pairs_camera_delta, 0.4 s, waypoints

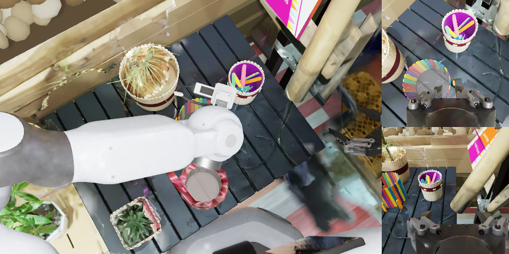R 363 -18 874, -47 -46 76, 82 -54 18, 90. L 66 -4 922, 10 -5 99, 95 29 -8, 26. Camera 1036, 0 -28 -96

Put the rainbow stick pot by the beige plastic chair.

L: position x=+7 y=-4 z=+52 rotation rx=+0.2 ry=+0.0 rz=+0.0 grip=+1
